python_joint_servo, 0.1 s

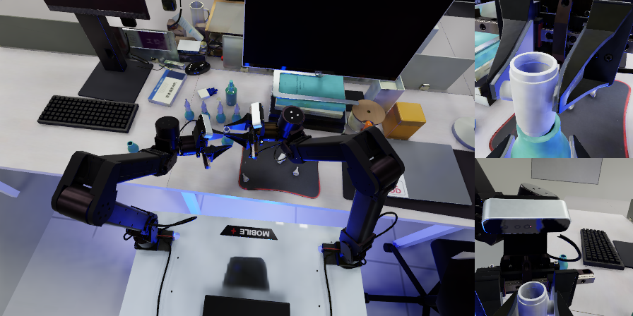R joints 36 107 55 60 -59 -1, 282 82 204, -10 99 6, 99 9 8, 23. L joints -14 76 26 37 56 16, 280 87 152, 30 -94 -15, -95 -31 -1, 38. Camera -156 32 819, 49 2 -87, 7 -100 1
right.servo_j([0.624, 1.874, 0.954, 1.056, -1.036, -0.009])
right.gripper.move(0.023)
left.servo_j([-0.242, 1.334, 0.449, 0.642, 0.986, 0.283])
left.gripper.move(0.038)

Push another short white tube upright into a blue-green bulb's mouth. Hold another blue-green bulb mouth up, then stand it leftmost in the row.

right.servo_j([0.625, 1.843, 0.950, 1.029, -1.028, -0.166])
right.gripper.move(0.000)
left.servo_j([-0.241, 1.338, 0.448, 0.637, 0.981, 0.284])
left.gripper.move(0.000)
